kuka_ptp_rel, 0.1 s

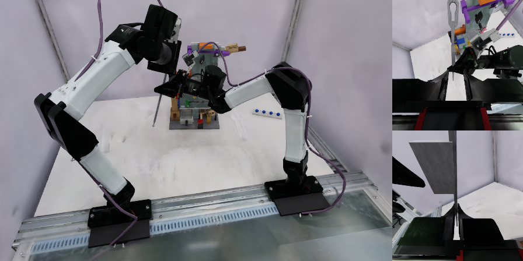R joints 46 104 64 56 -26 31, 305 137 299, 29 93 24, 90 -18 -39, 3. L joints -51 76 101 -57 -30 -8, 268 106 390, 85 -24 -47, -35 -92 -15, 38. Camera -472 137 727, 76 -14 -63, -17 -98 0

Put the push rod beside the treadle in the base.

R: GRIP(0.0)
L: PTP_REL {A1 -0.61, A2 0.11, A3 -0.21, A4 0.40, A5 -0.88, A6 0.70}
L: GRIP(37.5)
